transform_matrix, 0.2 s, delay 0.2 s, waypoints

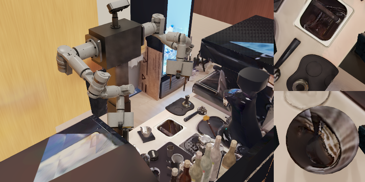R 432 -327 64, 55 -45 -70, -64 -77 0, 76. L 474 107 287, 14 -20 -97, -82 -58 0, 78. Base. Camera 1412 -1075 1282, -61 55 -56, 67 75 0
right matrix: 0.541 -0.638 0.549 0.432 -0.449 -0.770 -0.453 -0.327 0.711 -0.002 -0.703 0.064; gripper: 0.076
left matrix: 0.557 -0.818 0.144 0.474 -0.793 -0.576 -0.200 0.107 0.247 -0.003 -0.969 0.287; gripper: 0.078
base: 0.000 0.000 0.000

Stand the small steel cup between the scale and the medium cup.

right matrix: 0.545 -0.643 0.538 0.440 -0.454 -0.766 -0.455 -0.319 0.705 0.004 -0.709 0.104
left matrix: 0.559 -0.818 0.135 0.473 -0.793 -0.575 -0.202 0.107 0.243 0.006 -0.970 0.287
